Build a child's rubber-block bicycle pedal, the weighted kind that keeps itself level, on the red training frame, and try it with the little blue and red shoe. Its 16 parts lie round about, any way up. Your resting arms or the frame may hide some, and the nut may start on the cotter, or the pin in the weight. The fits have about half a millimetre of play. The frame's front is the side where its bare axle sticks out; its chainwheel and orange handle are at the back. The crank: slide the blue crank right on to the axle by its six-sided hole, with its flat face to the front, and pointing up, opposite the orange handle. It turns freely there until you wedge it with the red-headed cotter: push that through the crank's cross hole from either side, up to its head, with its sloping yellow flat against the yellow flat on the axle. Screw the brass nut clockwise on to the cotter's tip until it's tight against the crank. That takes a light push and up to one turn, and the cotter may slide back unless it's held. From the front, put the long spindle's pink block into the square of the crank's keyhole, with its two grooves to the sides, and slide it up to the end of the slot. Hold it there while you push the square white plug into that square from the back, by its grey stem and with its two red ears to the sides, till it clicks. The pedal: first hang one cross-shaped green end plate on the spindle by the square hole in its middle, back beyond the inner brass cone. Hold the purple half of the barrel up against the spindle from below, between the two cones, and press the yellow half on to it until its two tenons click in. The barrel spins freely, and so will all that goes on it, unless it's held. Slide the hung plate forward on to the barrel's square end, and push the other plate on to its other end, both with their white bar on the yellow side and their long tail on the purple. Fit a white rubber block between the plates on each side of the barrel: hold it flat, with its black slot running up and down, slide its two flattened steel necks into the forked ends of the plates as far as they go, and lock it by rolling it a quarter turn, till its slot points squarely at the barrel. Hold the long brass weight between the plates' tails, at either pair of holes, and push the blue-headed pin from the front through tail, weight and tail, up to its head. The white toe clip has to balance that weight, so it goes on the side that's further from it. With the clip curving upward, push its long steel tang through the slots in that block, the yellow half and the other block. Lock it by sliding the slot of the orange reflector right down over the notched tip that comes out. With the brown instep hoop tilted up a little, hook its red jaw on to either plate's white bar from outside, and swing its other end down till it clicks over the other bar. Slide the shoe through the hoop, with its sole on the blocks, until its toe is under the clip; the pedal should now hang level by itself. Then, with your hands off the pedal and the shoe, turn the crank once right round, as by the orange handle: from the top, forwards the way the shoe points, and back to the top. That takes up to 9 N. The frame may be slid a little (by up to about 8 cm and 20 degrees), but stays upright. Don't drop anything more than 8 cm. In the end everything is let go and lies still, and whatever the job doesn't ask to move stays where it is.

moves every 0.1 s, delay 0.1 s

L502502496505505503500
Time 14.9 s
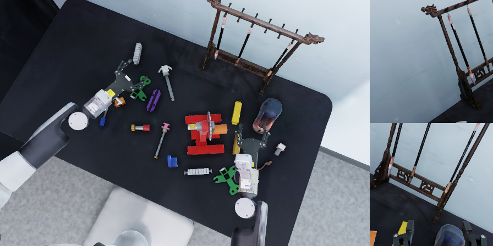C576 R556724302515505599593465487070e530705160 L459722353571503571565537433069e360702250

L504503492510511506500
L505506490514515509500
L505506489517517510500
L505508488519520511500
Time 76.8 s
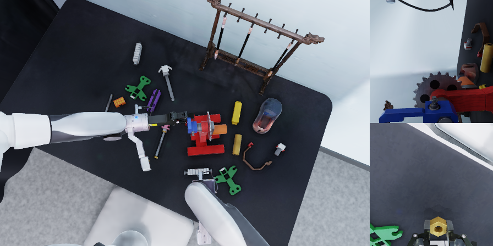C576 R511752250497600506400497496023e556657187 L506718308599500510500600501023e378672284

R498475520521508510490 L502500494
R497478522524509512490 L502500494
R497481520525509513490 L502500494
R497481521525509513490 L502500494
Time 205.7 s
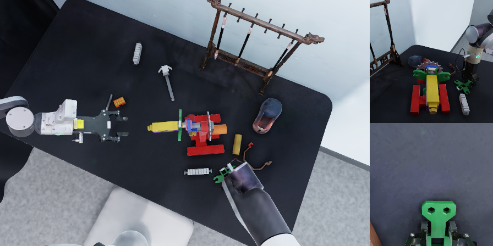C576 R541760256500600499414499448025e553644197 L456698295590544506507499400037e329645259

R500500500500500501481
R500500500500500500482
R500500500500500500482
hold
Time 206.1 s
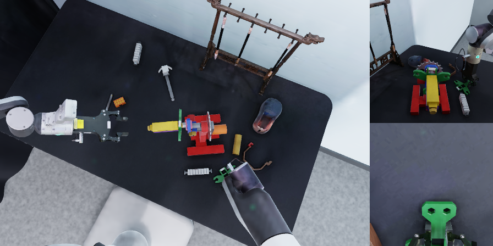C576 R541760256500600499414499449019e553644197 L456698295590544506507499400037e329645259

hold
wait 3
R500494500 L500496502506504500500
R500487500 L500492503512508500500
R497473503502498501490 L501487506516511500500
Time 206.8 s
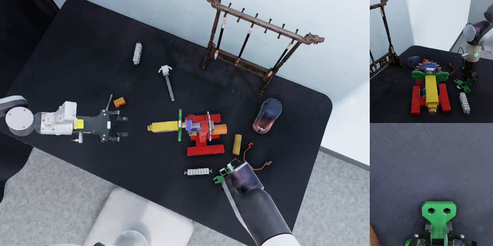C576 R541759256499600498414499448019e554643196 L456698296590544505503505400037e329644259

R493464506503496502490 L502486506519513500500
R485457510506493503490 L505483507522515500500
R477453513509490504490 L507482507524517500500
R471452515511489505490 L510481508525518499500
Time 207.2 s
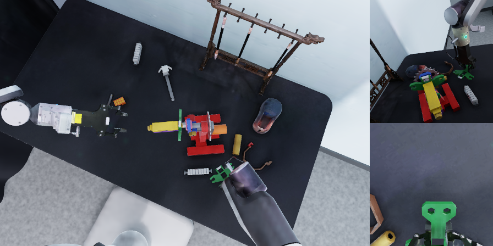C576 R536745258495600503419498442019e555636192 L457692298590544499483533407037e330644261

R469452517512489506490 L511482508525518499500
R468453518512488506490 L513483507525517500500
R468453519513489505490 L515482506525517500500
R467453520514489505490 L516483505525518500500
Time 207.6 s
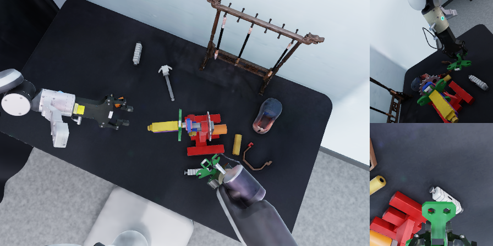C576 R522727264485597517429501429019e556629186 L461685300589545492462564433037e335643267

R467454521514489505490 L517484505525518500500
R468455523515490505490 L518485504525518500482
R467456524515490505490 L519485503525518500482
R468457526516490504490 L520486503525517499487
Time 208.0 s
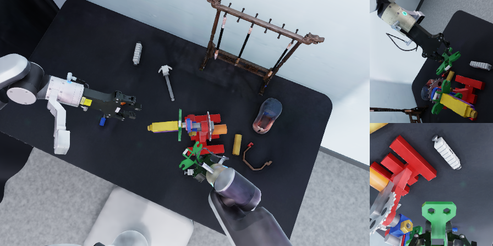C576 R509710272474591532441511420019e556625182 L467680302586549486449581472028e341642273

R469458528516490504490 L521487502525517499500e520501516
R470460530516490504490 L521489499525518500500e521502515
R472461533516490503490e498502509 L521492497524518500500
R478468530514492502490e498504510 L519493496522516499500
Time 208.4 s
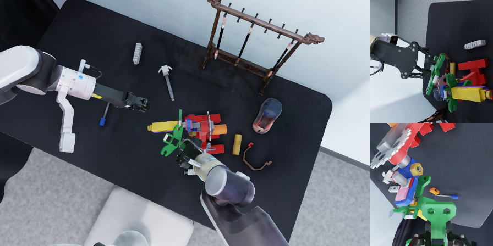C576 R496694283463580546452526416019e555624183 L475675303582554484448584517020e349641279

R482476524511494503490 L518494496520515499500
R491487514506497502490 L515495496517513500500
R498495506 L513496495514511500500
R501498502 L508497497508506499500
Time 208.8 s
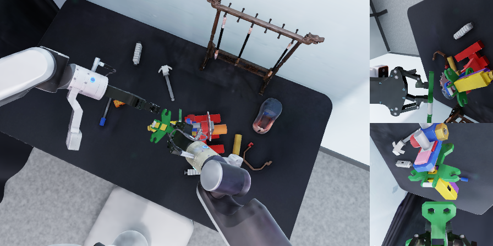C576 R490686291457573553457535417019e555625186 L481674301579559483455575549020e356640283

R500498501 L504498499
R500498502
hold
hold
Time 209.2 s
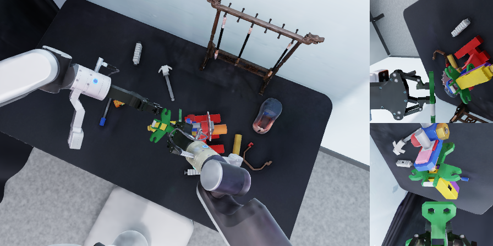C576 R490686291457573553457535417019e555625186 L482673301579559483457573554020e357640284

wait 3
L505504498499499500500
L510507497
L509509496
L507508497
L506506498
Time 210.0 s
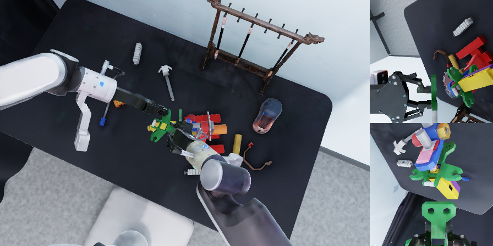C576 R490685291457573553457535417020e555625186 L485675300579558484457573553020e359641285

L506506498
L506506498
L504505499
L504504499
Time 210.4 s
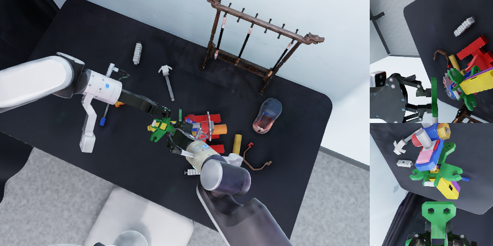C576 R490685291457573553457535417020e555625186 L488677299579558484457573553020e361641285

L504504499
L503504499
L501502499
L500501500
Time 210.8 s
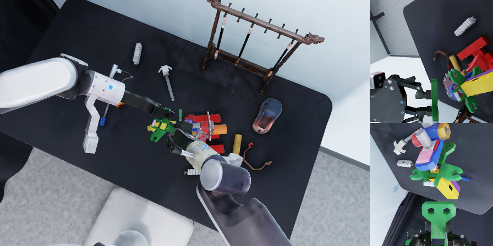C576 R490685291457573553457535417020e555625186 L489678299579558484457573553020e362642286

hold
L500501500499499500480
L499501500499499500480
L499502499500500501489
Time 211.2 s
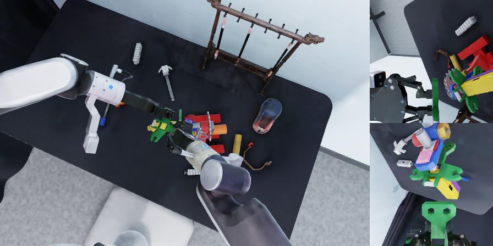C576 R490685291457573553457535417020e555625186 L489678299580558484457574552009e362642286

L499501499500500500493
L499500499500500500493
L500500499500500500493
hold
